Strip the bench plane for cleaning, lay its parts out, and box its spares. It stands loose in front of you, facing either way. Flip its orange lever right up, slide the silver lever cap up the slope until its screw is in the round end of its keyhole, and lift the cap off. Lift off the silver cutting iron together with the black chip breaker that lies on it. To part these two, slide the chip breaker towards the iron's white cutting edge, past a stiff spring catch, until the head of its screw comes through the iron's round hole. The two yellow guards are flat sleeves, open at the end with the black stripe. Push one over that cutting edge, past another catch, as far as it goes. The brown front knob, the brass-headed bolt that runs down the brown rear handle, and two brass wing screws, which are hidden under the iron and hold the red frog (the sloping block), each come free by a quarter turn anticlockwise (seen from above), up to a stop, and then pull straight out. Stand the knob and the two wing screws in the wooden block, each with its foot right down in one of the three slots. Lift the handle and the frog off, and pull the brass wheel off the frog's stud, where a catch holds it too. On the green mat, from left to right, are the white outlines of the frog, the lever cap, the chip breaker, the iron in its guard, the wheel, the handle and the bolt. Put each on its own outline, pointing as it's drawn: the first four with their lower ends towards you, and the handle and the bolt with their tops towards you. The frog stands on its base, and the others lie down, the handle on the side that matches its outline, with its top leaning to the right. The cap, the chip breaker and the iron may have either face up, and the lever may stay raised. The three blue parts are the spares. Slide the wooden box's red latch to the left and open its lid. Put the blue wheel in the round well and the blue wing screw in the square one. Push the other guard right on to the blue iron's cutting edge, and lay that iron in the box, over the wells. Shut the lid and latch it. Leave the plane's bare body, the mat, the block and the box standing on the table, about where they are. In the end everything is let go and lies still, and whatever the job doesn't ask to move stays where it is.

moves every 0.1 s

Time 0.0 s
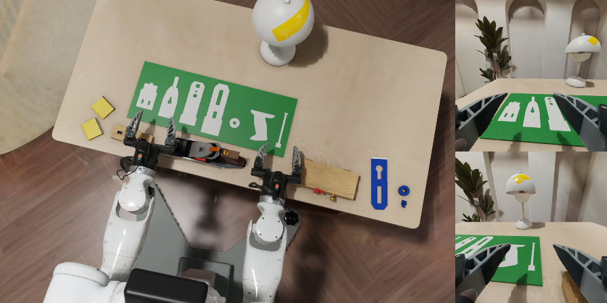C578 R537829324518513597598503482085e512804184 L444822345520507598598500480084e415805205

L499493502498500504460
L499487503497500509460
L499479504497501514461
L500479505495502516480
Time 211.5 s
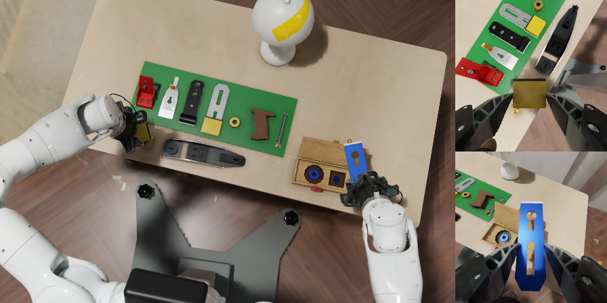C578 R588809296501582558598487516050e583740182 L432822331522597507527501404058e374719275

R476498501499494498490 L519492489500506499490
R469497502498493497490 L523490485500508499490
R460494505499491497490 L530487482500511499490
R476496504500494499490 L518492489500507500490
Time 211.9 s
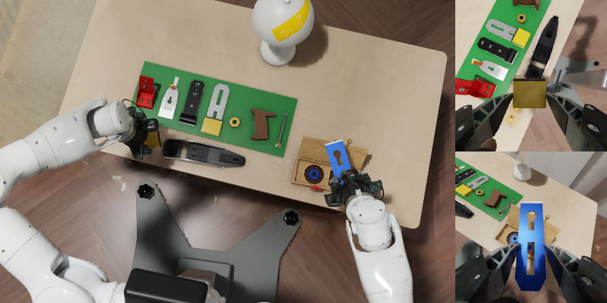C578 R576808297499583556595484525050e584739184 L440818325523597504517500401058e375717275

R476497503499494499490 L518492489500506500490
R469497503498491498490 L524490485500508500490
R460496505498489498490 L531487482500511499490
R477498503498494499490 L519492489500507499490
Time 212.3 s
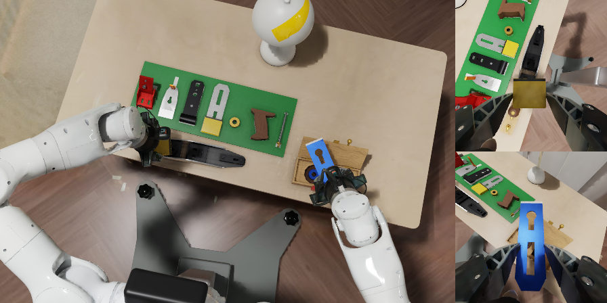C578 R565807299494584554592483536050e585738188 L449815319524597501506500400058e378714277

R476498503498492499490 L519492489501507499490
R469498503497489498490 L526490485500509500490
R463498504497488498490 L531488483500510500490
R464499504496487499490 L531490485500510499490
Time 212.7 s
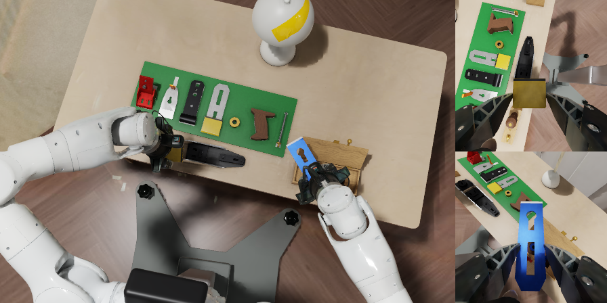C578 R553806300489586549585483550050e586735195 L459811314524597499494500400058e382712279

R462500503495485500490 L531492486500510499490
R472500504497488499490 L526494489500508499490
R472500504497488499490 L523498492500504499490
R467501503496485500490 L522500495
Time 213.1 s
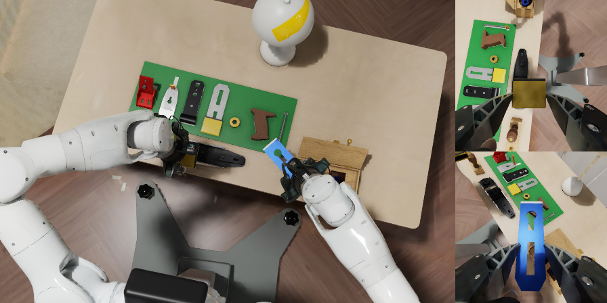C578 R539806301480589541574486566050e587733205 L468809310525597497486500401058e388711282

R476501503497489500490e499501519 L516501497
R479501503497489501490e498502519 L507500499
R470503502496485502490
R466503503496482502490
